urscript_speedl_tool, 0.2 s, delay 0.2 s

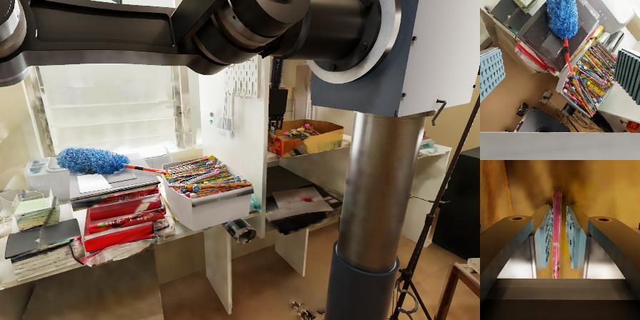R 116 286 1066, -7 100 5, 92 5 39, 12. L -254 -100 553, -30 84 46, 37 -34 86, 84. Camera 517, 0 33 95, 100 0 0

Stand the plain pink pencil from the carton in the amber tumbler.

speedl(in_tool([0.000, -0.002, 0.000, 0.01, -0.01, 0.00]), a=5) # right
rq_move(255) # right
speedl(in_tool([0.000, 0.000, 0.000, 0.00, 0.00, 0.00]), a=5) # left
rq_move(1) # left
